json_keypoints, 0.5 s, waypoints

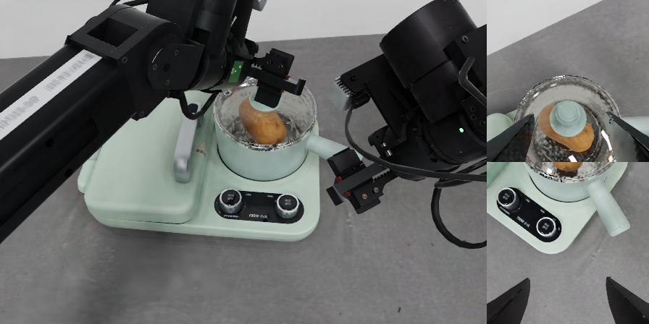R 329 -143 217, 36 18 -91, 45 -90 0, 61. L 483 -36 250, 64 -45 -63, -58 -82 0, 55. Camera 73 16 607, 59 -5 -81, -9 -100 0
{"right": {"points": [284.9, -165.6, 326.5, 310.6, -107.4, 217.1, 346.5, -179.5, 216.8]}, "left": {"points": [406.4, 18.5, 325.1, 461.2, -66.2, 250.0, 504.6, -5.0, 250.1]}}

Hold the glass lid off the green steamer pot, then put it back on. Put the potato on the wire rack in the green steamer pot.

{"right": {"points": [284.9, -165.6, 326.5, 310.6, -107.1, 217.1, 346.7, -179.7, 216.8]}, "left": {"points": [406.5, 18.4, 322.1, 460.1, -65.6, 245.3, 503.7, -3.4, 245.1]}}
